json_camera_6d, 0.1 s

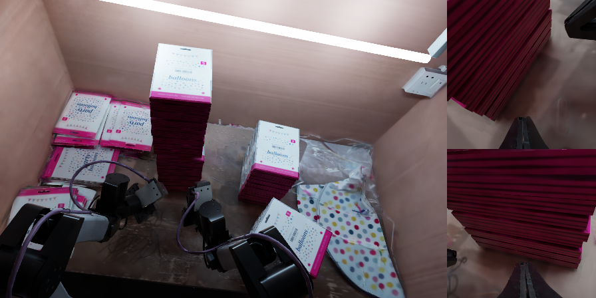R -108 147 885, -48 -49 73, 87 -13 48, 0. L -202 149 886, 54 -8 83, 52 81 -26, 0. Camera 893, 15 -54 -83
{"right": {"position": [-0.108, 0.147, 0.885], "rotation": [0.135, -0.863, -0.487, 0.868, -0.133, 0.478], "gripper": 0.000}, "left": {"position": [-0.202, 0.149, 0.886], "rotation": [0.656, -0.577, -0.486, 0.523, 0.812, -0.258], "gripper": 0.000}}

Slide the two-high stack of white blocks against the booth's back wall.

{"right": {"position": [-0.099, 0.146, 0.910], "rotation": [0.112, -0.866, -0.488, 0.898, -0.121, 0.422], "gripper": 0.000}, "left": {"position": [-0.198, 0.138, 0.897], "rotation": [0.681, -0.513, -0.522, 0.486, 0.850, -0.202], "gripper": 0.000}}
